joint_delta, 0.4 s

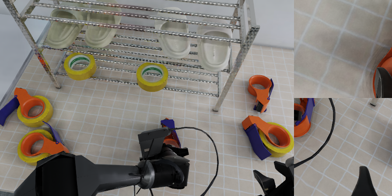R joints -13 43 -43 29 59 -53, 210 -252 226, 64 28 -71, 51 -85 12, 48. L joints -66 113 -76 40 60 -109, 277 8 53, 49 20 -85, 39 -92 1, 12. Camera 13 2 768, 54 10 -84, 18 -98 0

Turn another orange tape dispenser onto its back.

R521639465666517323501 L494530492522509465488
